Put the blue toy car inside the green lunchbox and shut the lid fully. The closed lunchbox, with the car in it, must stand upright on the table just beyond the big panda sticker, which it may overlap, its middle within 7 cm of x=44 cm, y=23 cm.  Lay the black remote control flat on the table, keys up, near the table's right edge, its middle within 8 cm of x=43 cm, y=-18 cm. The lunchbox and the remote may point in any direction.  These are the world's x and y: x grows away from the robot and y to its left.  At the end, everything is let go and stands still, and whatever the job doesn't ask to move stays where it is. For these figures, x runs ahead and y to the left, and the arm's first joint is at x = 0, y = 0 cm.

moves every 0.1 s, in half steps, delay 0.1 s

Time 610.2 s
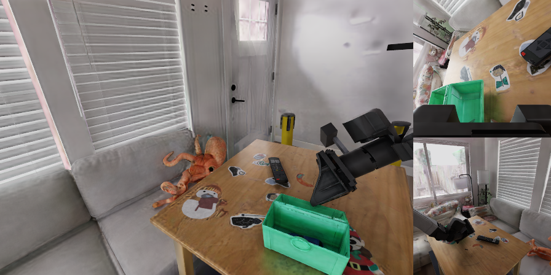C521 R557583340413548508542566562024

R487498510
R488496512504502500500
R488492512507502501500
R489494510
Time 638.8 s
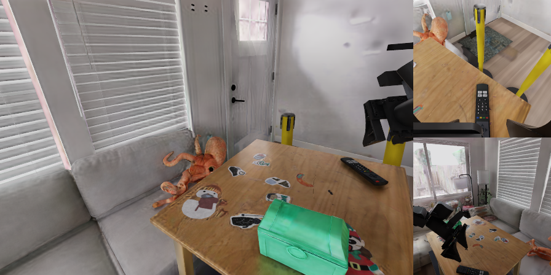C521 R615561371502559581600499498074

hold
hold
hold
hold
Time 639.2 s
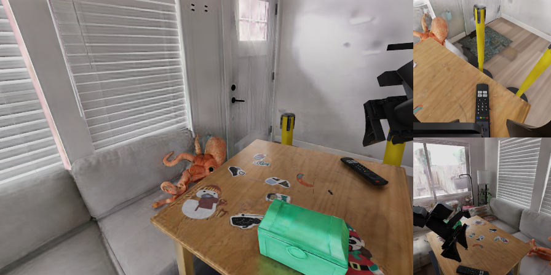C521 R615561371502559581600499498074

hold
hold
hold
hold
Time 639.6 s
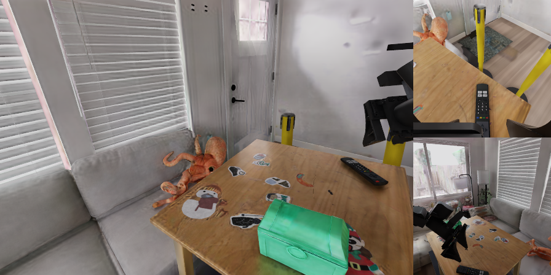C521 R615561371502559581600499498074

done
